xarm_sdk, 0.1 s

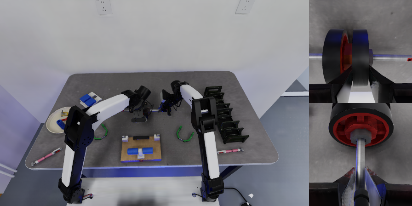R 454 -89 58, -4 67 -74, 100 2 -4, 14. L 431 32 100, 47 2 -88, -4 100 0, 24. Camera -126 -53 815, 64 -1 -76, -1 -100 0
right.set_servo_cartesian([453.7, -89.5, 58.2, -177.2, -42.2, 89.0])
right.set_gripper_position(133)
left.set_servo_cartesian([431.4, 32.3, 100.1, -179.9, 28.3, -177.7])
left.set_gripper_position(229)

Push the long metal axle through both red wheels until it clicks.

right.set_servo_cartesian([448.1, -70.3, 63.9, -175.7, -45.0, 89.0])
right.set_gripper_position(0)
left.set_servo_cartesian([429.6, 30.1, 99.3, -179.9, 28.1, -178.0])
left.set_gripper_position(0)
